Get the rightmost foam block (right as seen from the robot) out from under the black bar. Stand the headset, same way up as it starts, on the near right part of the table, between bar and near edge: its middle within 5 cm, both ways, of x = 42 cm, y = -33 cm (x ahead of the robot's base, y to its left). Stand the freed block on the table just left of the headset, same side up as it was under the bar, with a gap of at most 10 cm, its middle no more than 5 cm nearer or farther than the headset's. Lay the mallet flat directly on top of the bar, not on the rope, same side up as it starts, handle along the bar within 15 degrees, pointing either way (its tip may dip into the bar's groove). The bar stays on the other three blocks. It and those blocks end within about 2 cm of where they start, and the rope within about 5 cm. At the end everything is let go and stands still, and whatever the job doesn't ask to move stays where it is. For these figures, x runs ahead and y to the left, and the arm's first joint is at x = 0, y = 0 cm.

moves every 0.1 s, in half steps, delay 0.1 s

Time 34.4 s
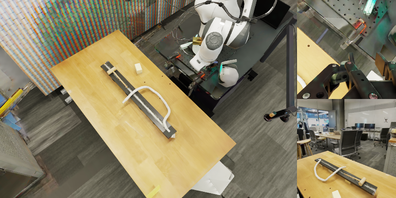C563 R580744422513594531599491487041e609623500

R605478513496484488500
R601482512496486488504
R590486507496486488500
R578488505497490490500
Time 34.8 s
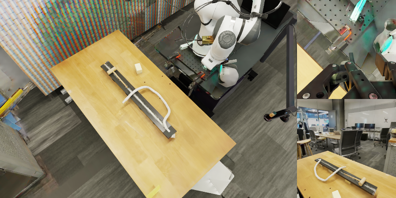C563 R593743425513593533599488494045e611625506

R556486498497492490500
R550488495497494490500
R546488493497496492500
R547488491497496492500
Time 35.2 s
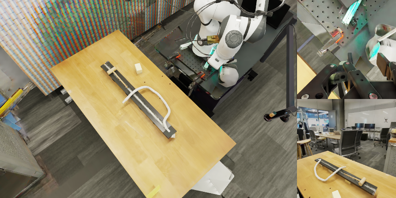C563 R599744427514593534599486497045e612625509

R545488491497496492500
R543486490497496492500
R541486490497498492500
R541486490497498492500
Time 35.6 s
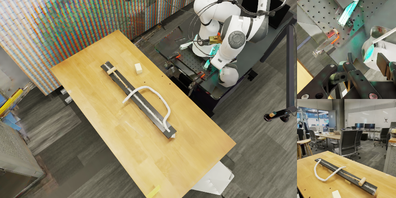C563 R602745428514593535599486499045e612625509

R541486490497498492500
R535486489497498492500
R531484487497500494500
R526484486497500494500
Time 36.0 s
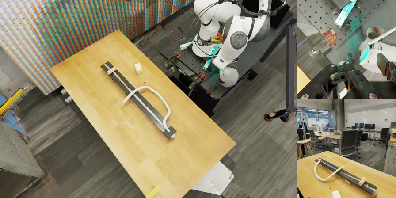C563 R604745429514593535599485500045e612626509

R524482486497500494500
R524482486497500494500
R524482486497500494500
R520484487497500494500
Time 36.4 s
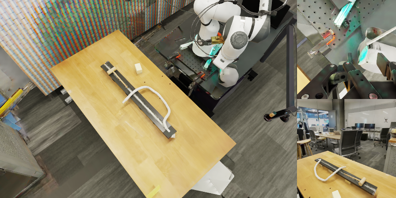C563 R605745428515592535599484500045e612626510

R512486488
R507490491
R501494494
hold
